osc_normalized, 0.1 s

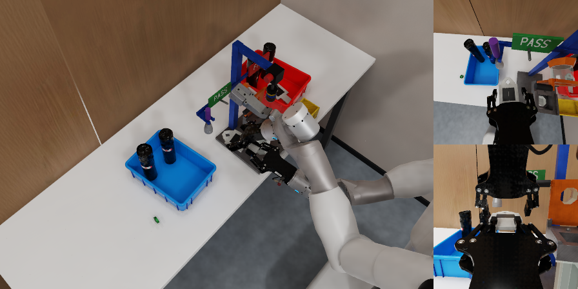R 525 73 186, 96 17 21, 17 -99 0, 26. L 579 80 198, 64 11 -76, 18 -98 0, 72. Camera 168 610 1183, 37 -40 -84, -73 -68 0

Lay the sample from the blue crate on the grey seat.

[0.000, 0.000, 0.000, 0.000, 0.000, 0.000, 1.00, 0.000, 0.000, 0.063, 0.006, -0.045, -0.013, -0.99]
